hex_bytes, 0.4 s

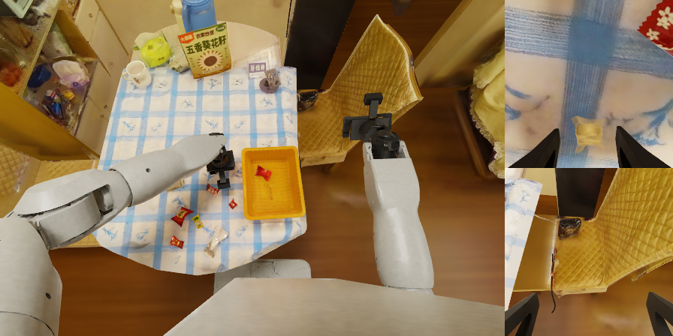R 353 693 439, 10 61 79, 99 -15 -1, 89. L -114 915 348, 0 100 0, -98 0 -20, 45. Base. Head 0 69. Camera 932, 0 93 36, 100 0 0

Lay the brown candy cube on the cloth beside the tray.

8008008008008008000227FD80A8007F87FE7FEFFF800800800800800
